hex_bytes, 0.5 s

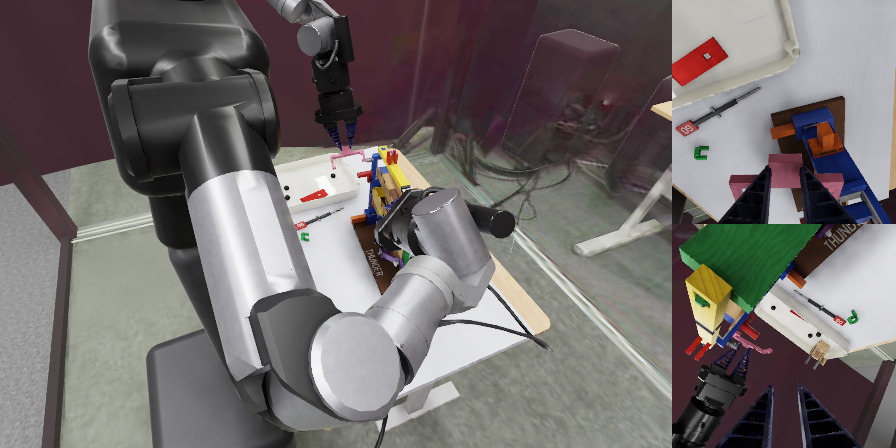R 95 546 552, -14 62 77, -62 55 -56, 21. L 23 616 882, 19 97 -17, 98 -17 11, 23. Camera 821, 0 72 69, 100 0 0

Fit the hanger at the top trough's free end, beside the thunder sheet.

7A48758BD7D573EC6ACE263378875482C777C7DFFF
